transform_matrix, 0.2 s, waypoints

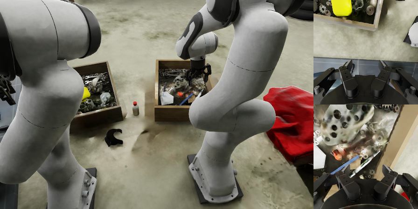R 431 -352 135, -14 -12 -98, 13 -99 10, 85. L 292 503 273, 0 0 -100, -94 -34 -1, 70. Camera -356 -4 794, 70 -10 -71, -14 -99 0
right matrix: 0.981 0.132 -0.145 0.431 0.115 -0.986 -0.124 -0.352 -0.159 0.105 -0.982 0.135; gripper: 0.085
left matrix: 0.342 -0.940 0.004 0.292 -0.940 -0.342 0.005 0.503 -0.003 -0.006 -1.000 0.273; gripper: 0.070

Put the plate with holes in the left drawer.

right matrix: 0.990 -0.108 -0.096 0.471 -0.115 -0.991 -0.070 -0.347 -0.087 0.080 -0.993 0.137
left matrix: 0.342 -0.940 0.004 0.292 -0.940 -0.342 0.006 0.503 -0.004 -0.006 -1.000 0.273
